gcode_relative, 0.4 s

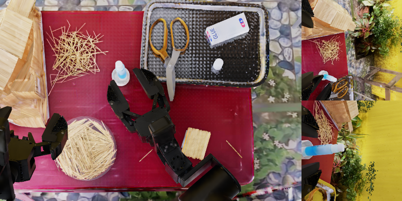R 480 62 53, 87 48 -12, 49 -87 -2, 50. L 367 226 236, 78 -13 -61, -16 -99 1, 82. Camera 175 4 1108, 23 0 -97, -1 -100 0

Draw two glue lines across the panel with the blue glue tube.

T1 G91 G1 X19.8 Y11.1 Z-4.0 A-0.3 B-0.2 C0.2 S45.8
